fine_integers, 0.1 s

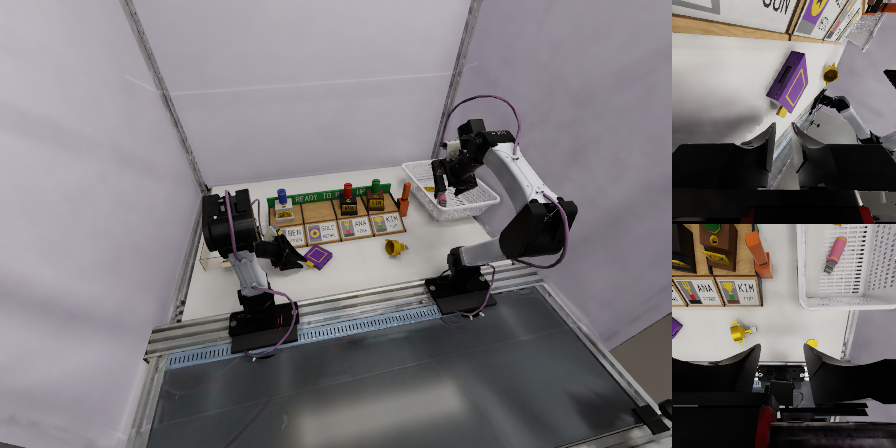R 210 -318 229, 56 0 -83, 1 -100 0, 70. L 176 179 41, 20 -80 -56, 13 -54 83, 25. Camera -432 176 756, 72 -14 -68, -19 -98 0
21005,-31790,22916,-30042,-99,-9182,6965,17567,17939,4106,21510,2609,1449,2484

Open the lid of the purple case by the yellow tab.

20997,-31789,22935,-30044,-100,-9174,7026,18000,17277,3546,21619,2719,1492,2365
